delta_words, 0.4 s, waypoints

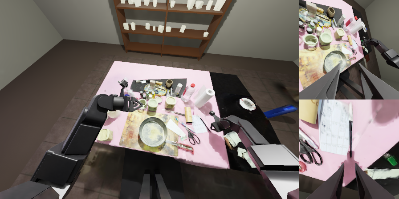R 487 698 151, 1 100 0, 93 -1 38, 27. L -59 408 201, 74 63 23, 66 -65 -38, 44. Base. Camera 776, 0 87 50, 100 0 0

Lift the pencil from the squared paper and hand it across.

R right 3 down 7 away 7 tipaway 0 open 1 L right 0 tipaway 0 close 1
